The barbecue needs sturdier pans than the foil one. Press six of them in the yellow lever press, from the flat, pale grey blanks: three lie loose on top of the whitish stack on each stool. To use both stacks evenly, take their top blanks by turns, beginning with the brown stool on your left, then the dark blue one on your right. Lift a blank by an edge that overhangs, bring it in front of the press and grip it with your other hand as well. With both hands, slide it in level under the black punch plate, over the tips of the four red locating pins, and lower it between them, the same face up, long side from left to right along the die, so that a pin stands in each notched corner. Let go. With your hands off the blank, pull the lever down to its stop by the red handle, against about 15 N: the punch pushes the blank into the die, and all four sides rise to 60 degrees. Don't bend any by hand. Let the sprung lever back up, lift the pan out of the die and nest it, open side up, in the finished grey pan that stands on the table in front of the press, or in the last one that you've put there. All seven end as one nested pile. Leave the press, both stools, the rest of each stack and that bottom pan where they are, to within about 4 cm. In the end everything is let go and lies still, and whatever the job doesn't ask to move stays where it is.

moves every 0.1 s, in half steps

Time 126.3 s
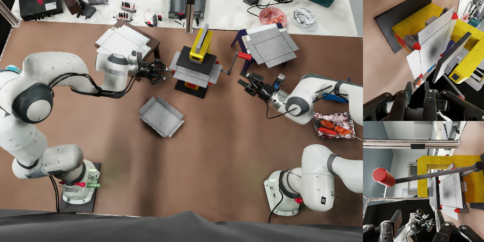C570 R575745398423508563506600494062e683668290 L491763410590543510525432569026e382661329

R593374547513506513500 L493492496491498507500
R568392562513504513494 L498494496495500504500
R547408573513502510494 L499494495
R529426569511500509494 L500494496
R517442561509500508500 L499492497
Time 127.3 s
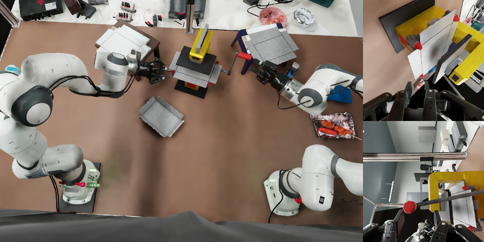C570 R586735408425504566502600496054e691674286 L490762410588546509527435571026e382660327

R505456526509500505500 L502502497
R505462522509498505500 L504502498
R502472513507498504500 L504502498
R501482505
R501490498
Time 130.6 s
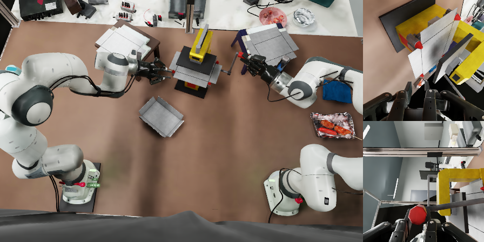C570 R574730415423499564499600501026e684670296 L491762410589546509527435571026e382660327

R497502505498504499474
R493504496497502498474
R485512467497498498474
R476520439497494498490
R475520436497494498490
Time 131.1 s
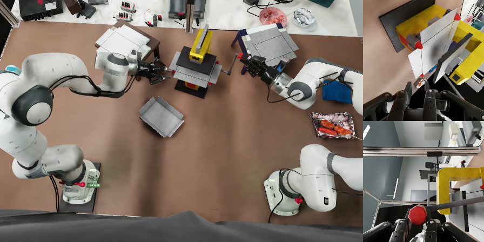C570 R574731412423499564499600501026e684670295 L491762410589546509527435571026e382660327

R470532419497490498490
R464542408497490498490
R460552396495488497490
R465548411495488497490
R465558411493488496490
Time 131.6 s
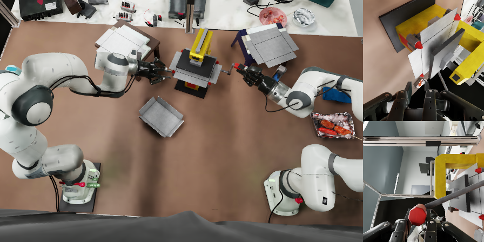C570 R569735401420498560499600502026e686671292 L491762410589546509527435571026e382660327

R465566411493488496490
R463576403494486494490
R468568418494488494490
R470576421493488491490
R472580427493488491490
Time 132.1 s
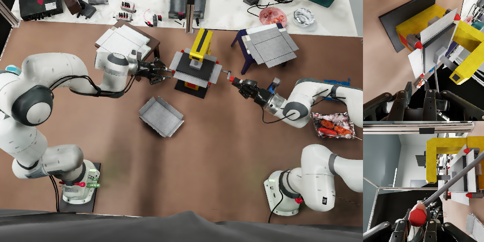C570 R565743388417499555499600500026e688672292 L491762410589546509527435571026e382660327

R473584428496488491490
R477576437495488490490
R472600422491484488490
R469620411489482484490
R471614417489484484490
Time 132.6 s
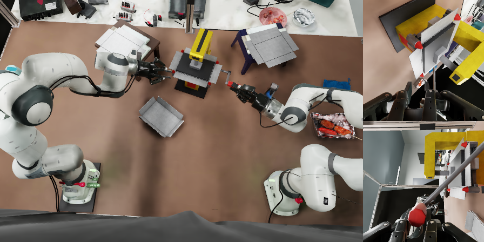C570 R563748384416496554497600503026e687673295 L491762410589546509527435571026e382660327

R470630410486482480490e458484550
R475616424487484478490e463484543
R476632423486482477490
R476642423487480476490
R480630432487482476490
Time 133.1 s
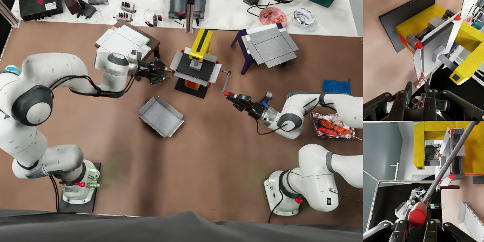C570 R560758376414497551497600501026e686674302 L491762410589546509527435571026e382660327

R481636435487482476490
R486612450488484477490
R488620453490484478490
R490626454491484476490e451508578
R491618460493486477490e464516572
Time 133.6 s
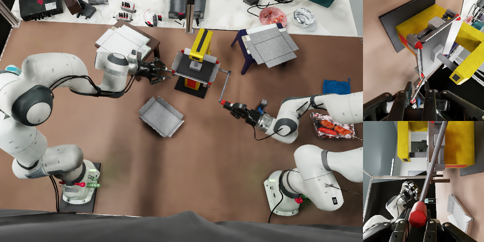C570 R558772371412501547500600499025e681675313 L491762410589546509527435571026e382660327

R495616466492488479490
R497606470492488481490
R498594473491490483490
R500590477491492483490
R501584479490492485490
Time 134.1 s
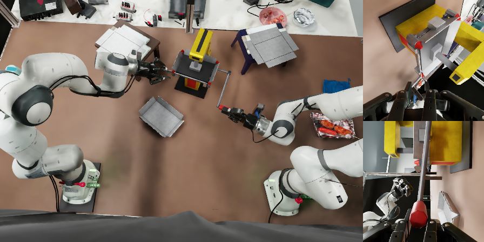C570 R558781369411503545503600500026e678679322 L491762410589546509527435571026e382660327

R501580479490492485490
R501584479487492483490
R501588479485494482490
R501592479484494481490
R502598480485494479490
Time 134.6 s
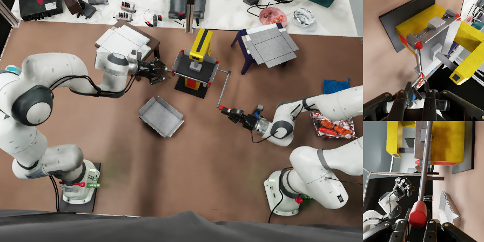C570 R558782369411499545501600503025e680682324 L491762410589546509527435571026e382660327

R502604480483492478490
R502604480481492477490
R502604480479492476490
R502604480478492475490
R502604480478492475490
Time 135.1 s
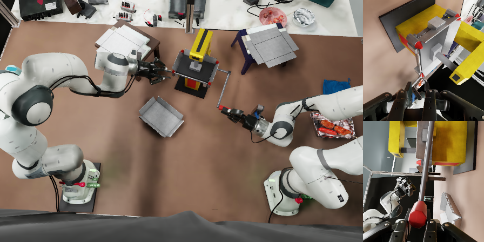C570 R557782369411498545500600505025e680683325 L491762410589546509527435571026e382660327

R502604480478492475490
R502604480478492475490
R502604480477492477490
R502604480477492477490
R500500500500500500490
hold
R501500498
R501498498
hold
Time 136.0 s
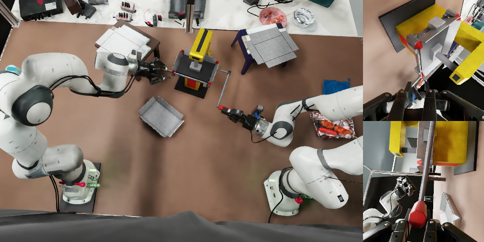C570 R557782369411498545500600506025e680683325 L491762410589546509527435571026e382660327

R502496501493498500490
R503494507490496501490
R503480511487494502490
R504466516485492502490
R508436526487492502490
R511410532490494501490
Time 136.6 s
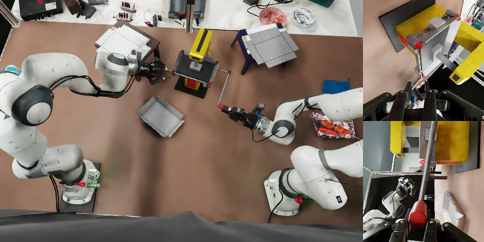C570 R558776370410498544499600502025e681680319 L491762410589545509527435571026e382660327

R515384549493502500490
R521372562492508498490
R528372578490514497490
R531378589490518497490
R537386602491522499490
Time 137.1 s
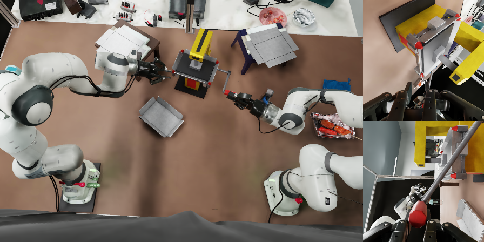C570 R561753379412498547499600503025e681668298 L491762410589545509527435571026e382660327

R542390612491524499490
R548398625490524501490
R552408634488524500490
R552428631488522500490
R551446624487522499490
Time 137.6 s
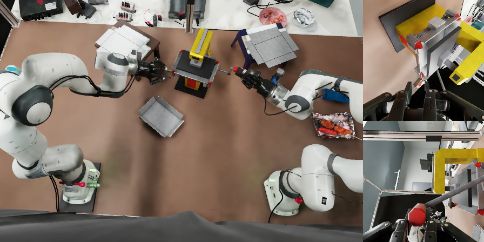C570 R569735401419497558499600503025e683669292 L491762410589545509527435571026e382660327

R544464606488518500490
R539476591491516499490
R531486568491512499490
R525492552491510499490
R517496534491508499490 L505506503
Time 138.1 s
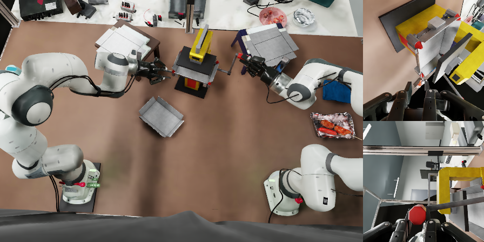C570 R574730414423498564500600503024e680667294 L491762410589545509527435571026e382661328

R514500523491506499490 L509512508497500501500
R511500516490504501490 L521524515495500501495
R511502513490504501490 L532534524493500503495
R511502513492504502528 L539544528491500504493
R509502512493504500528 L541550532488502504500
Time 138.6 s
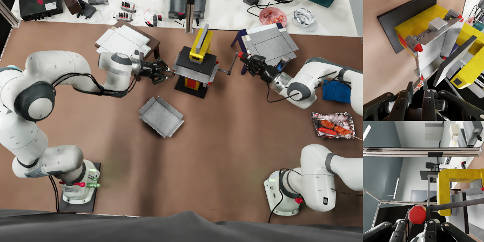C570 R574730415423498564499600502028e679667294 L494765411588546508527436572020e383663332

R517502506493504500528 L535544531488502504500
R518502494496502500519 L529538529491502504500
R532498470497500501510 L520526521493500503500
R545496448 L512516514495500504500
R546492423 L507510509
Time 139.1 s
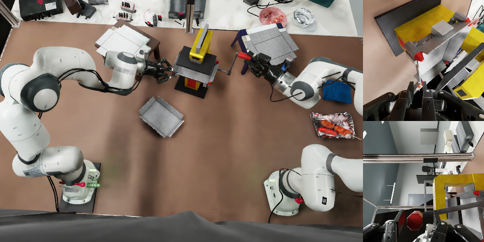C570 R581732415426503567501600497052e681668291 L498770414588546507527438574019e383668340

R540488403502496504500 L503506507
R521484391504494505500 L501506505
R504482388507492504500 L501506503
R492482404509492501500 L501506503
R489484421510492499500 L502504501
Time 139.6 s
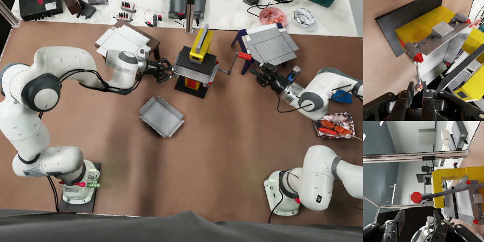C570 R585732402426502567498600494052e690673279 L498770415587548506528440575019e383668340

R491486445510494499500
R491488460509496496500
R493490470509496496500
R494492475509496496500
R495494478509496496500
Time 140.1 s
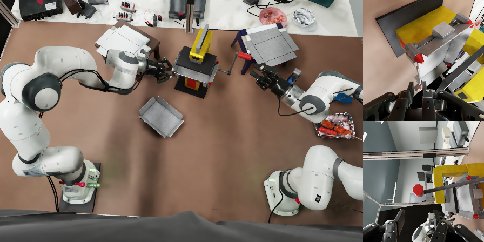C570 R585731399425502566498600495052e693675276 L499771415587548506528440575019e384668341

R495494478509496496500
R495494481507498497500
R498494485
R501496491
hold
